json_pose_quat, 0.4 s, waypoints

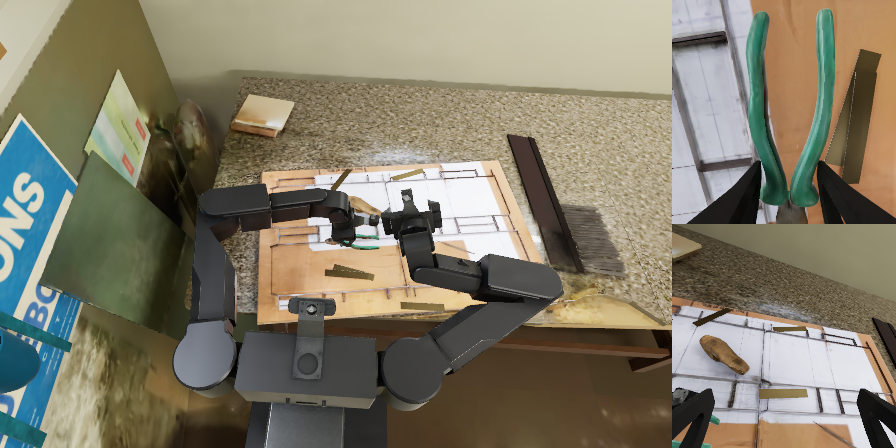R 423 -225 293, 93 -1 -38, 10 -95 28, 100. L 434 -72 99, -1 -21 -98, -100 0 1, 39. Camera -184 -46 1088, 56 1 -83, 5 -100 2
{"right": {"position": [0.423, -0.225, 0.293], "rotation": [0.090, 0.821, 0.123, 0.550], "gripper": 0.100}, "left": {"position": [0.434, -0.072, 0.099], "rotation": [0.080, 0.702, -0.704, 0.072], "gripper": 0.039}}

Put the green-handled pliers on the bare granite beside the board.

{"right": {"gripper": 0.099}, "left": {"position": [0.464, 0.080, 0.105], "rotation": [0.077, 0.701, -0.706, 0.072], "gripper": 0.000}}
